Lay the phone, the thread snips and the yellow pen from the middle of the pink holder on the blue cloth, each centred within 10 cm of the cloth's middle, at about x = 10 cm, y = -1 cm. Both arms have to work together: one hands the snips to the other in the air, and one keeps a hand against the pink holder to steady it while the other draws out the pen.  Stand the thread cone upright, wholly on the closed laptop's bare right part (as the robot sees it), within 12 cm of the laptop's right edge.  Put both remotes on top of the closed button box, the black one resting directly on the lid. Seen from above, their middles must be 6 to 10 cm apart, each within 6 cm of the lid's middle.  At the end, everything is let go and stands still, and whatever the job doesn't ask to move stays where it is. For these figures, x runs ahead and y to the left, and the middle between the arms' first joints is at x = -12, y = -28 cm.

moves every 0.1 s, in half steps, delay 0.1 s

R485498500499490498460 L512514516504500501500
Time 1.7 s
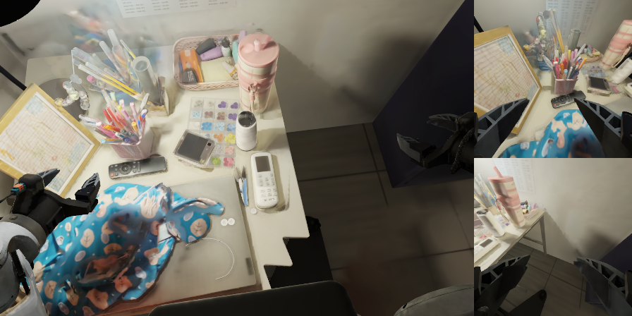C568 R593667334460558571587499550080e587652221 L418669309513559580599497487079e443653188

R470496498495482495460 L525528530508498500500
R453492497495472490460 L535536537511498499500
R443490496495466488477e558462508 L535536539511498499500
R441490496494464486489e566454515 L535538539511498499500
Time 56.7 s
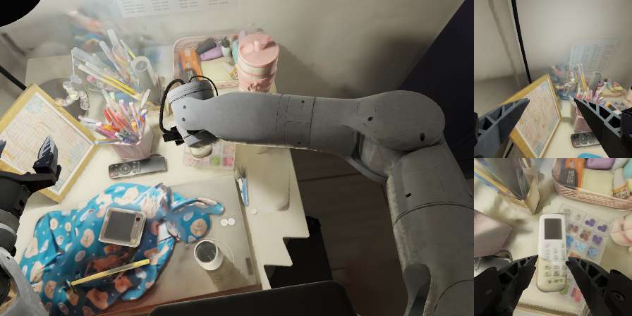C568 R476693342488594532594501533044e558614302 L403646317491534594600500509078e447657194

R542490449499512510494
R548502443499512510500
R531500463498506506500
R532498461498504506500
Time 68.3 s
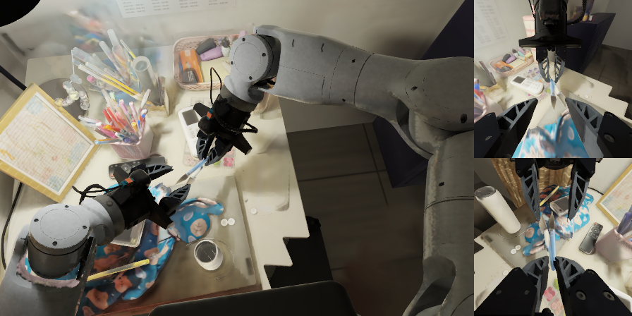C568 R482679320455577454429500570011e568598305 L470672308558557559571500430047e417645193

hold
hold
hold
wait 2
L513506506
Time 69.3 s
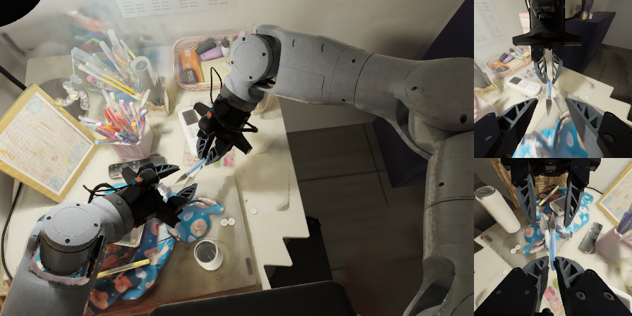C568 R482679320455577454429501570011e568599305 L474674309557557558571500430047e418647194

L517512513
L512506508
L510504507
L508504509
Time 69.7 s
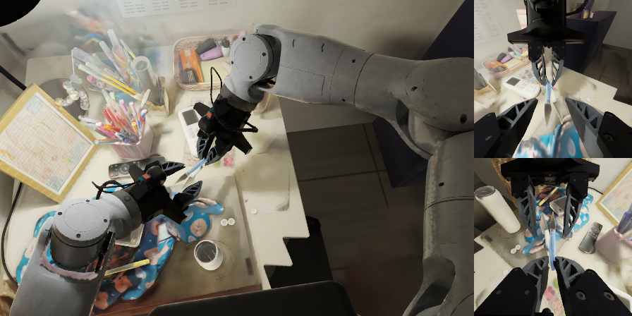C568 R482679320455577454429501570011e568599305 L476676311557557558571500430047e419648197

L508506509
L509506507
L510506507
L509504507
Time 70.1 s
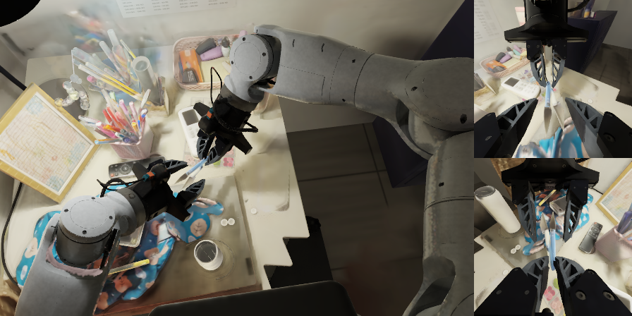C568 R482679320455577454429501570011e568599305 L477678313557557558571500430047e420650198

L507502506
L503500503500500500460
L502498501500500500460
L502498501500500500468
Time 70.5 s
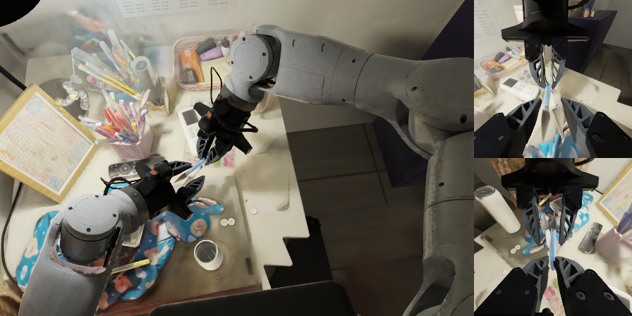C568 R482679320455577454429501570011e568599305 L478678313558557558571500430030e420650199

L502498501500500500473
L500498500500500500473
L500498500500500500473
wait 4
R500498500502498501532
R500498500502498501532
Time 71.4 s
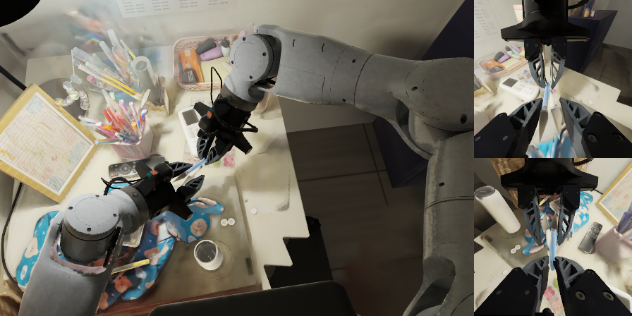C568 R482679320455577454429501570014e568599305 L478678313557558558571500430028e420650199

R500500500500500500524
R499500502500500500506
R499500502
hold
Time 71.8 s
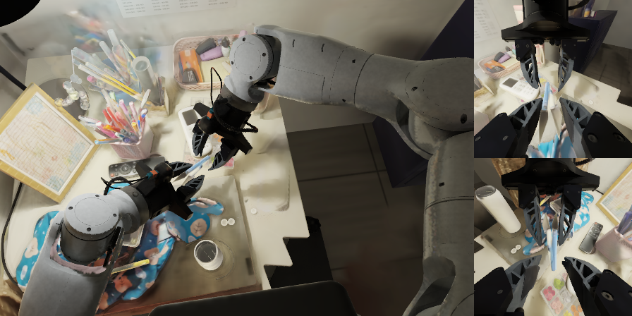C568 R482679320455577454429501570041e568598305 L478678313557558558571500430028e420650199

hold
R506488508
R515474515
R517468521 L483488487500498500490
R517470521 L468476472
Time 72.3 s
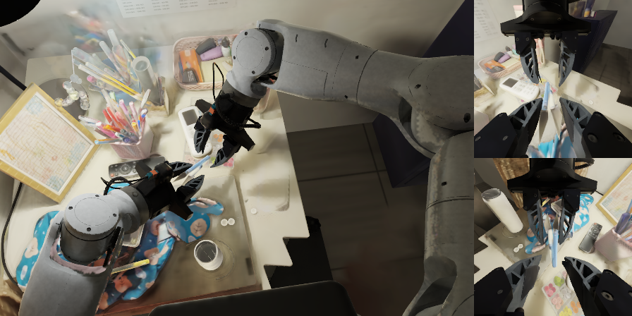C568 R484676321456577453428501570041e569597305 L478678313557557558571500430028e420650198

R509482513 L450490465502490499490
R502494507 L439508466502480499490
L439520466501478498490
R495504505499506502507 L441516466501478498490
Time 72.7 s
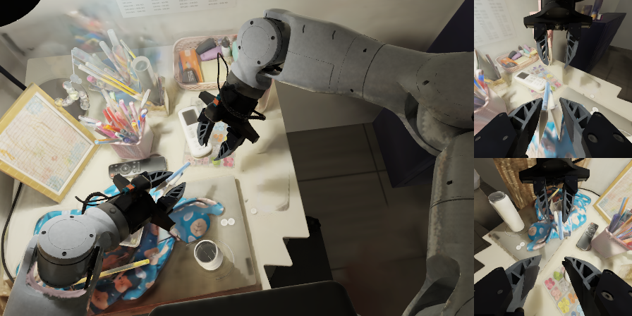C568 R485673323456577454428501570041e570596305 L467676307552556565577501437028e421644187

R490508505499512502507 L435516467501476498490
R489512503500516500500 L433514466502476499490
R494508498500508500500 L459512478500486500490
R490512499498512501500 L461510476499486498490
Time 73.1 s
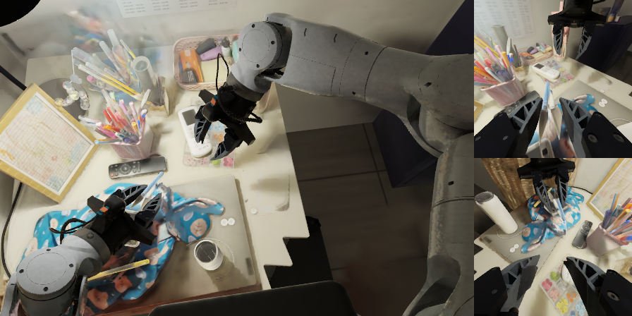C568 R483674324452577458434499575047e571597304 L455678302542554573586502449028e428638174

R482520505498522501500 L445506474503480497490
R480524503498524501500 L431512466502476499490
R490514499498514499500 L457512475500484500490
R487514501498514499500 L457514475498484499490
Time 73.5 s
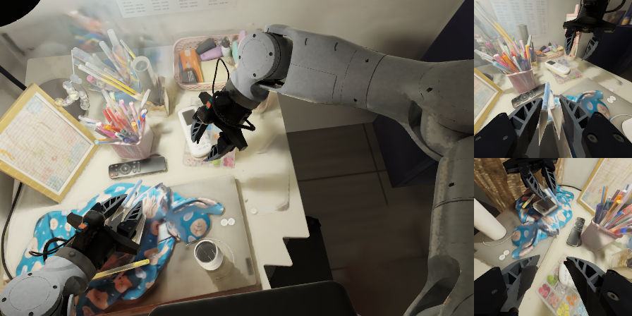C568 R480678325446576464444500583047e572599304 L445679297534551579592502460028e435634168

R477520506499520502500 L444510471501480498490
R476526504498522501500 L431514466501476498490
R488518499498514501500 L457514477501484498490
R484518498499512502500 L459520478501484498490
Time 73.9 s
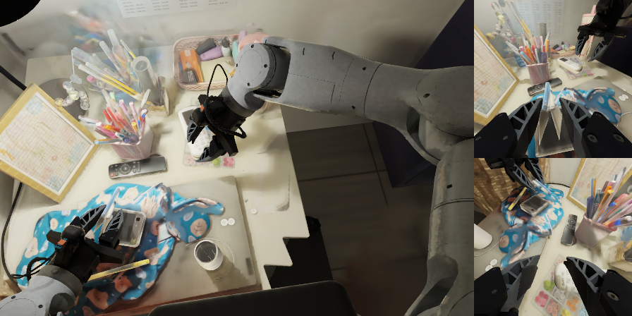C568 R476681327441575471456499590047e572601303 L435680293524550584596501472028e441630163

R476524504500516500500 L446524472502480499490
R473530501498516499500 L433532464501476498490
R482516497498508501500e495524496 L459522476498486499490
R482520499498508501500e493526496 L462528479500488500490
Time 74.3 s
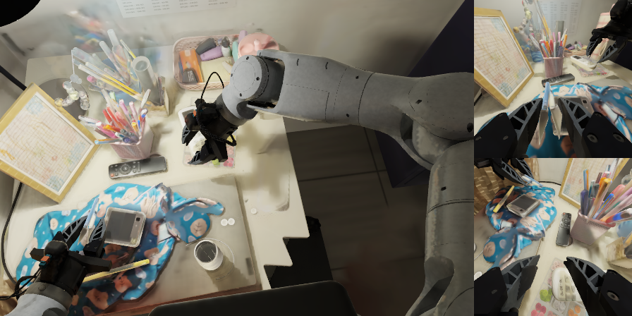C568 R471686327438575477465499594047e571605303 L425683288513548587599501485028e447629162

R472526504498514499500 L455538477502484499490
R471530498498512499500 L451544474501482498490
R471528498499510502500 L473540486499490498490
R475530501498512499500 L490538493
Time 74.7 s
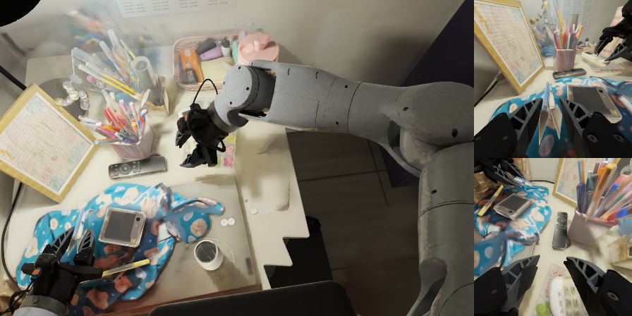C568 R466690328436575482472499596047e569609303 L417690284505547588600500494028e450630162

R475526499498510499500 L499534498e511516512
R482518499499506502500 L499524498e510512507
R485516500498506499500 L500510500500498500515
R487514501498506499500 L502506499500498500515
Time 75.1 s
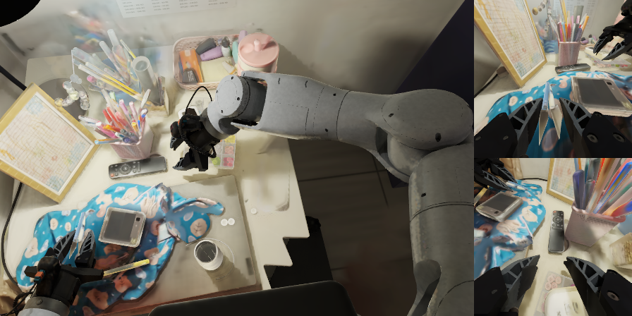C568 R462695329435575486478500598047e566612302 L415695284504547588600500495028e450632163

R487510501500506500500 L502504499501498498512
R492510500
R492510498498504499500
R492508500
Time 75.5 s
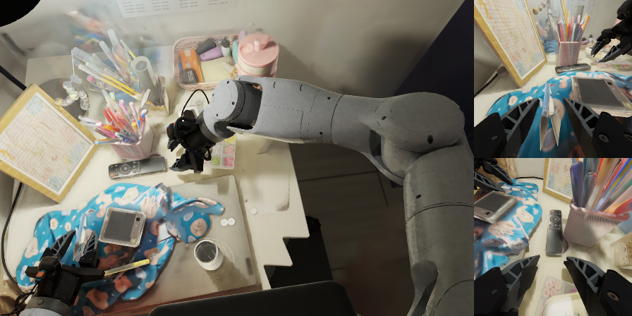C568 R460697329435575488481500598047e564614302 L416695284504547588600500496041e451633164

R492508500500504500500
R492508500e497516495
R495508496
R497504497
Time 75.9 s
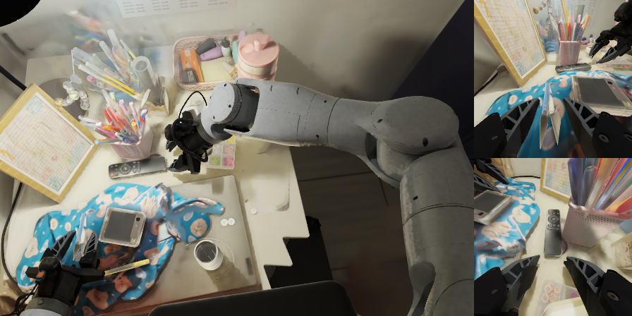C568 R458698329434575489483499599047e563616301 L416695284504547588600500496041e451633164

hold
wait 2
R490510499 L499484481
R480520498 L500468463
R476522495 L491452466495502503500
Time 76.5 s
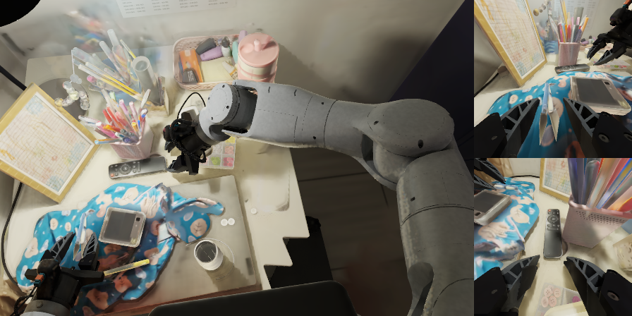C568 R457699329434575489484500599047e561617301 L416693282504547588600499496041e452631162

R478522496 L485444481489502503500
R484520498 L477436508487504502500
R487518496 L475436528484504504500
R488518497 L472436538484506506500
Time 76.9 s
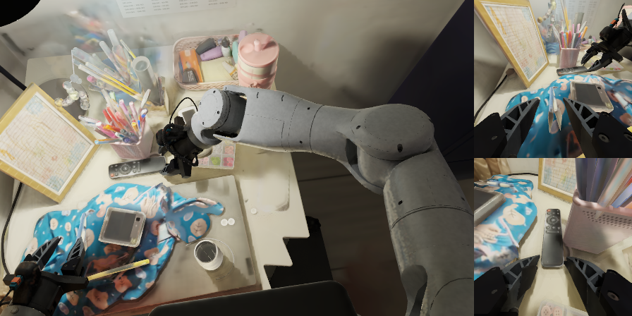C568 R453703329434575489484500599047e556619301 L413683279505555584600498495041e449626159

R493512496 L483452529491504504500
R499506498 L482456526491504504500
L479452529487504502500
R500502500500500500460 L485458525495504505500
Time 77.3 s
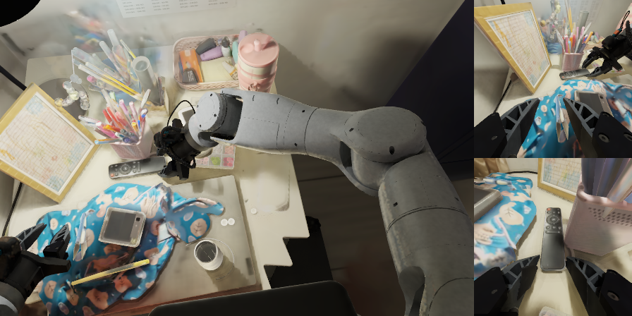C568 R452705328434575489484500599047e555620300 L408674285506563577600498493041e439628162

R500502500500500500460 L495482511
R500502500500500500463
R500502500500500500463
R500500500500500500463
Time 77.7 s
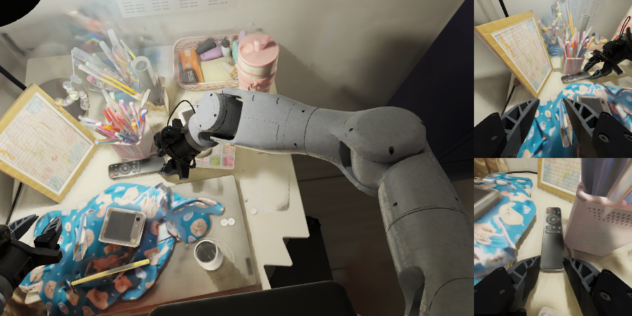C568 R452705328434575489484500599038e555620300 L407671287506564577600500492041e435629164

R502490486
R505480476
R505462483
R507454498
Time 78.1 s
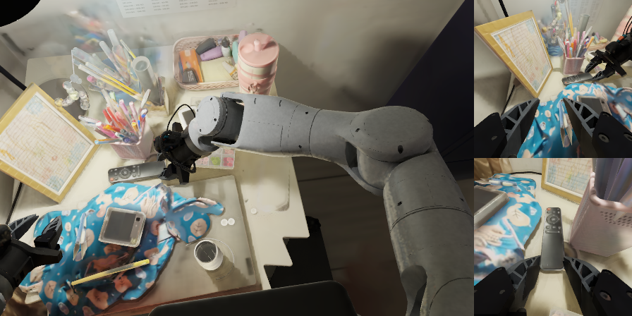C568 R452703325435575489484500599038e557620300 L407671287506564577600500492041e435629164

R504452507e522490502
R502464507e517496499
R501472502
R506480500
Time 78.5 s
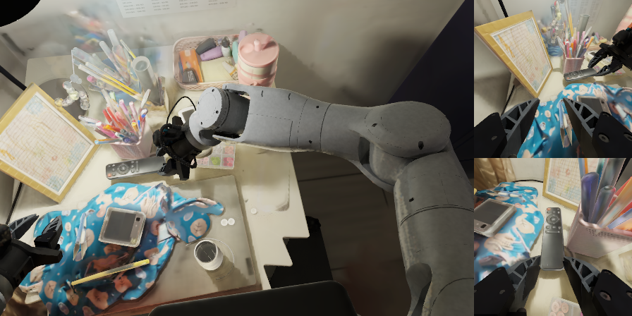C568 R453696325435575489484500599038e561618301 L407671287506564577600500492041e435629164

R508480502
R505478504
R503482503
R503482505
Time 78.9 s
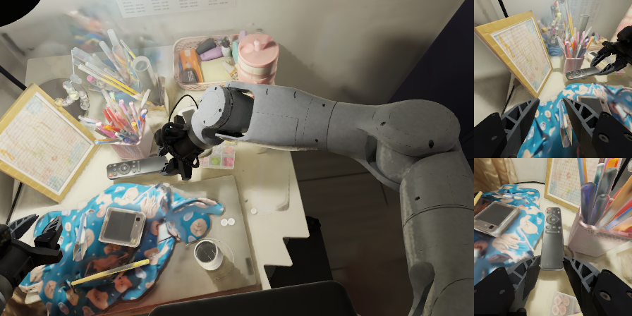C568 R455694324435575489483500599038e564617301 L407671287506564577600500492041e434629164

R503484503
R503484503
R501486502
R501488504
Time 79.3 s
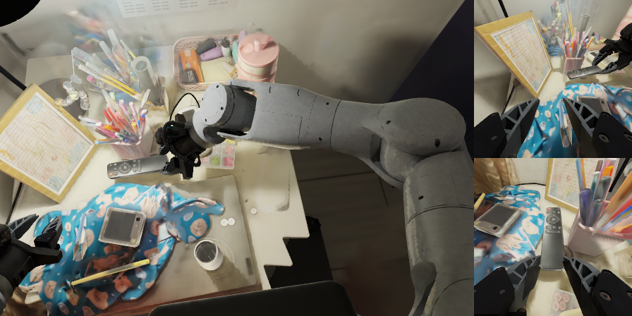C568 R456692324435575489483500599038e565616301 L407671287506564577600500492041e434629164

R499490504
R498492506
R499492504
R499492504
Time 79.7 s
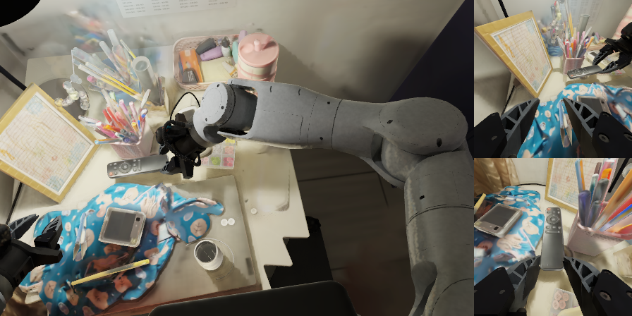C568 R456691324435575489483500599038e565616301 L407671287506564577600500492041e434629164

R499496504
hold
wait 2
R517494484500510500490
R536488469500522500490
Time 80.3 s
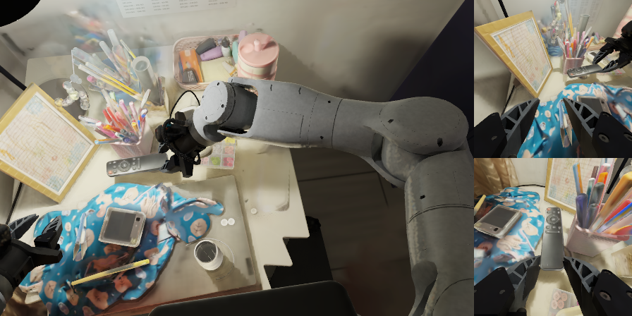C568 R456690325434575491485500599038e567616300 L407671287506564577600500492041e434629164

R551488452498528501490
R555488447498530501490
R539492457498520501490
R536492469498524501490
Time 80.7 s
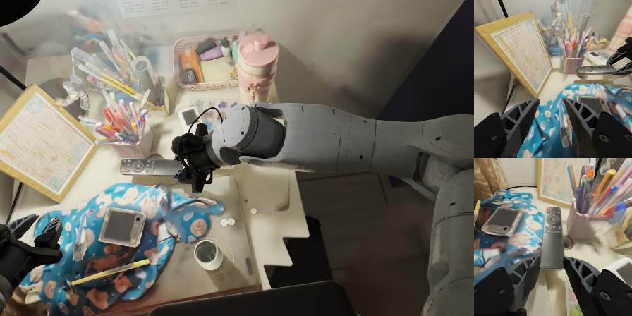C568 R466688318434575504506500600038e581618295 L407671287506564577600500492041e434629164

R545490482500534500490
R549492483498536501490
R546494490498536501490e542534449
R544494498498536499490e532532453
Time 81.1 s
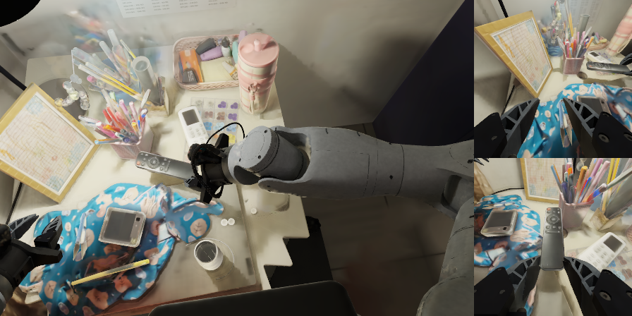C568 R475685316436574521530499595038e591622287 L407671287506564577600500492041e434629164

R542494499498538501490
R540496505499538502490
R538498507498536501490
R536500512498536501490
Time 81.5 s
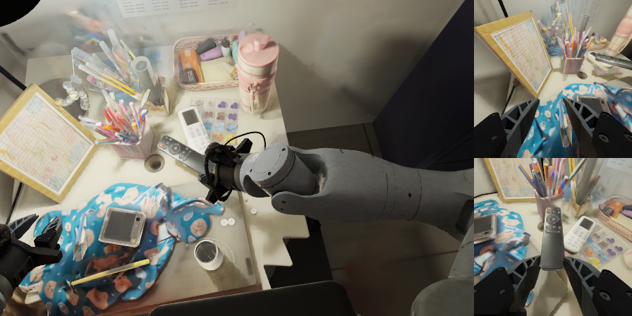C568 R484684318445574538556499583038e595628279 L407671287506564577600500492041e434629164

R536500519500538500490
R535506523500538500490
R528510527499536502490
R524522540498536501490
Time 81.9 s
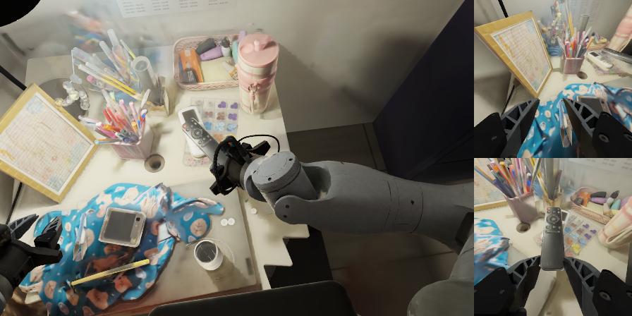C568 R492684324458574552577499564038e595632275 L407671287506564577600500492041e434629164

R520532554498536501490
R510524536500522500490
R506524531500516500490e477524491
R506528537500518500490e473526492
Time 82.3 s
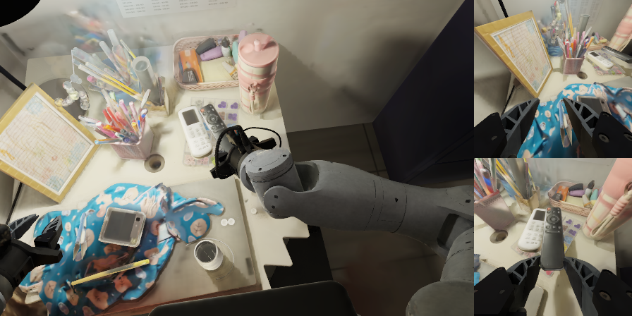C568 R495689333469574559588500547038e591636275 L407671287506564577600500492041e434629164

R507530535498518501490
R504524528499514502490
R504516522500510500490
R502518509
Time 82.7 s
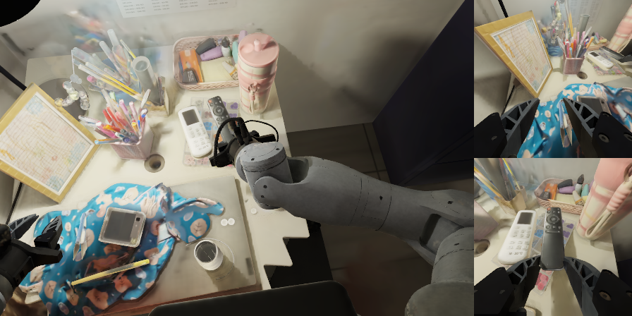C568 R497693339475574562593500537038e587640274 L407671287506564577600500492041e434629164

R499518504
R500520500
R499518498500502500490
R499516498
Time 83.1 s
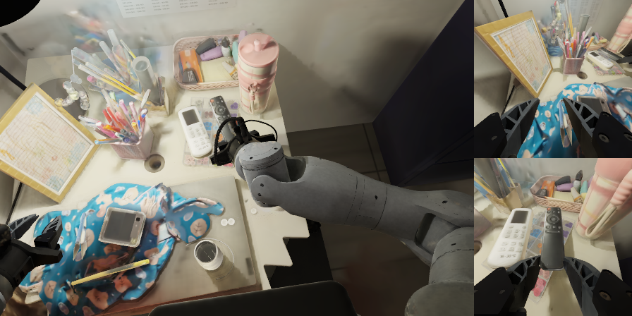C568 R497696341476574563593500536038e586641274 L407671287506564577600500492041e434629164

R499514498
R501514498
R499514498
R499512498
